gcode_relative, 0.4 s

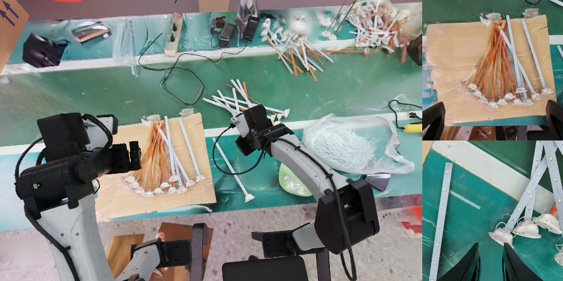R 361 -96 83, 33 18 -93, 52 -85 1, 23. L 269 272 307, 48 0 -88, 1 -100 1, 98. Camera 72 43 829, 38 -2 -93, -8 -100 -1

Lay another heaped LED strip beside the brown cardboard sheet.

T1 G91 G1 X43.2 Y-21.0 Z0.6 A-1.6 B2.9 C3.1 S23.6
